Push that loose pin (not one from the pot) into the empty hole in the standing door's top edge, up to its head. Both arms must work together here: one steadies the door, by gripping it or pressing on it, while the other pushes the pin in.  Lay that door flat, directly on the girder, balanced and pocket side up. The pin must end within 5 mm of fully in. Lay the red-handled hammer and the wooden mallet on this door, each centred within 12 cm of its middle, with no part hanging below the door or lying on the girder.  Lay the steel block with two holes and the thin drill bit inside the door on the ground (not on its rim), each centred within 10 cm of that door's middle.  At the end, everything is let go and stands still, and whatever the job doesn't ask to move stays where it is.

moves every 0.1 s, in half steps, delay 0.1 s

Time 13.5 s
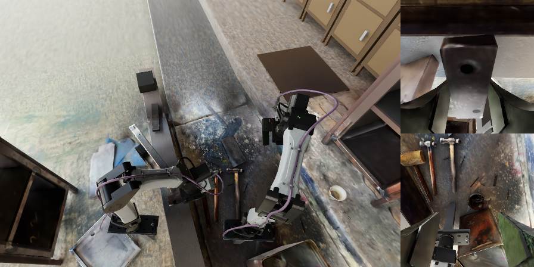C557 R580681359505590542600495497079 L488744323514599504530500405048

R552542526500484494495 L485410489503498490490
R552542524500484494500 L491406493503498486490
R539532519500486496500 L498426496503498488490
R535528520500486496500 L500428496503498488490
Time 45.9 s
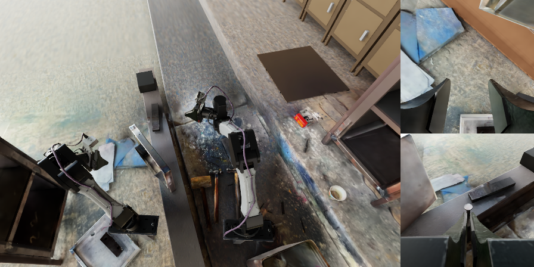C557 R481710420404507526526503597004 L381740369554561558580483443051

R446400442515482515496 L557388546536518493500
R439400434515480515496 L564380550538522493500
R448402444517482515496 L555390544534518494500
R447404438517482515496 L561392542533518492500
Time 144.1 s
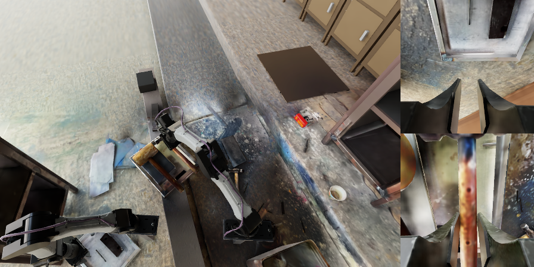C557 R464754394471592528574503567024 L368792262497600504561499579022

hold
R492510501
R484522501
R480534501
R478544500
R484546499
R486540505
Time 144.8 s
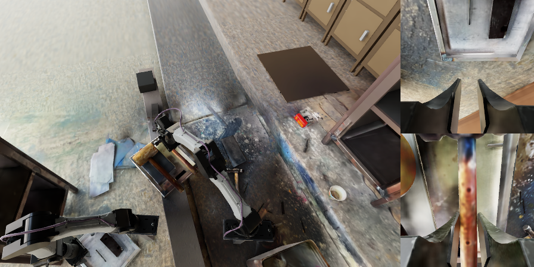C557 R462758393472592526574503567024 L368792262497600504561499579022

R487534511504502506490
R489534515506502506490
R493540511504502504490
R496550506
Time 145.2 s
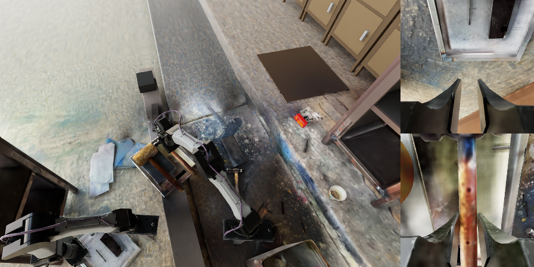C557 R461761394471592527574504567024 L368792262497600504561499579022

R500548500
R502538500
R502528500502500500517
R502522500502500502517
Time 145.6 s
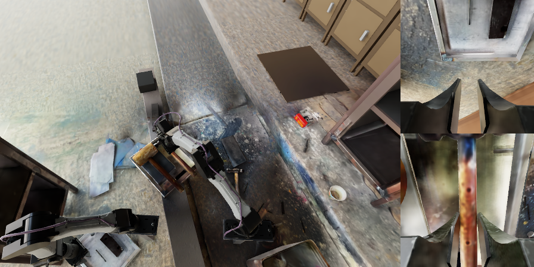C557 R460765394471592527574504567024 L368792262497600504561499579022

R502520500502500502515
R508524493
R511522489
R510512493
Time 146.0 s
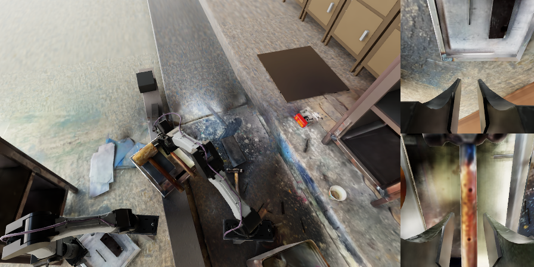C557 R460766395470591529574504567039 L368792262497600504561499579022

R506506496
R511478489
R519452485
R525424478
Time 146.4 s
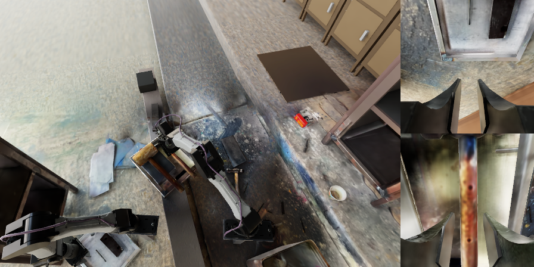C557 R461768393471592527574504567039 L368792262497600504561499579022

R521396484
R523384488
R533392484
R548402475
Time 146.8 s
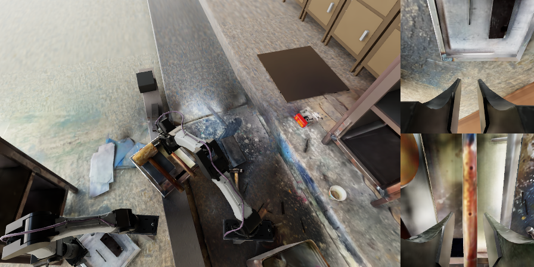C557 R463755391468590530574504567039 L368792262497600504561499579022

R560408468493498492500
R570404469491500491500
R574398473493500492500
R576396471493498492500
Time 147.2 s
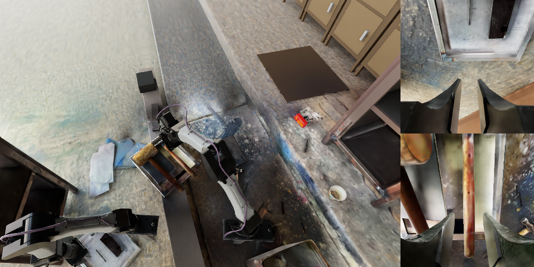C557 R468740389467589531574504567039 L368792262497600504561499579022

R578396466493498490500
R560432470491496491500
R544466475491496491500
R529488482491496491500
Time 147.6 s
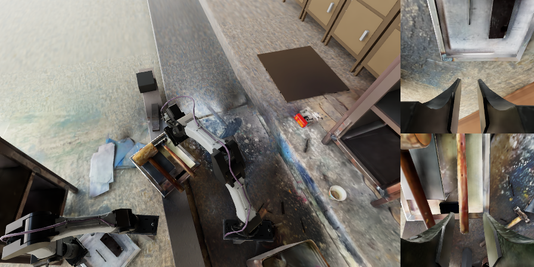C557 R475726387468589531575504566039 L368792262497600504561499579022

R523494486493496492500
R519492489496496494500
R518492493496498494500
R516490495
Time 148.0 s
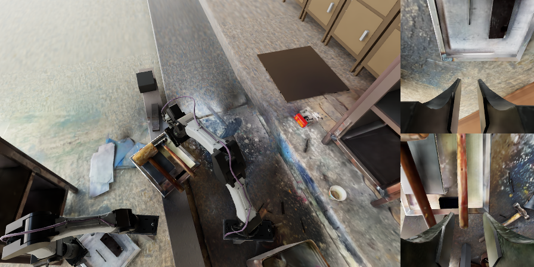C557 R477726385469591529574504567039 L368792262497600504561499579022

R510488497
R504488502
R500492502
R498494502
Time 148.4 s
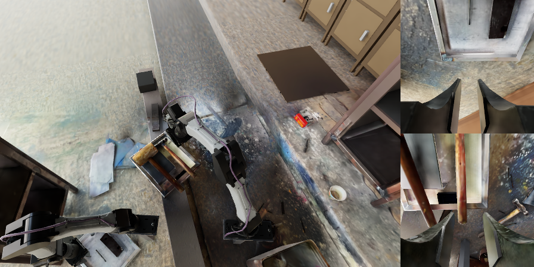C557 R478725384471592527574504567039 L368792262497600504561499579022

R498496502
R498496502
hold
hold
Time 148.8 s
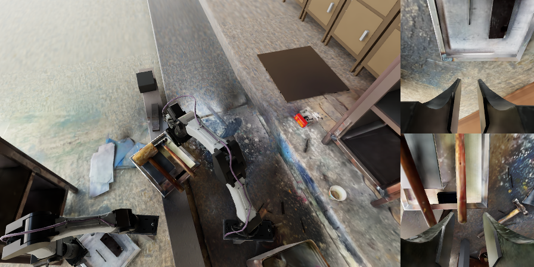C557 R478725384471592527574504567039 L368792262497600504561499579022

hold
hold
hold
hold
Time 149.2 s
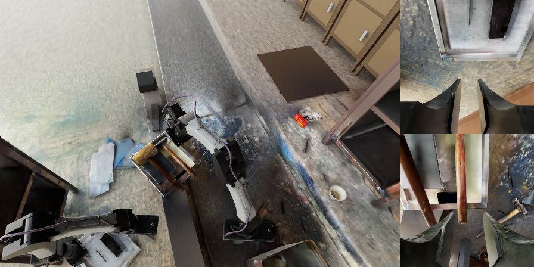C557 R478725384471592527574504567039 L368792262497600504561499579022

hold
hold
hold
hold
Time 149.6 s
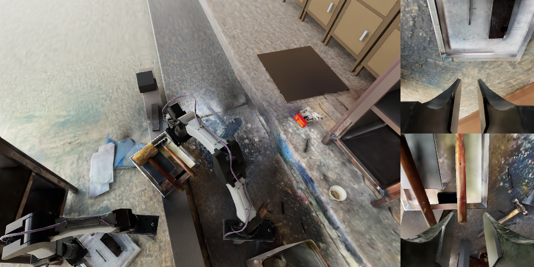C557 R478725384471592527574504567039 L368792262497600504561499579022

done
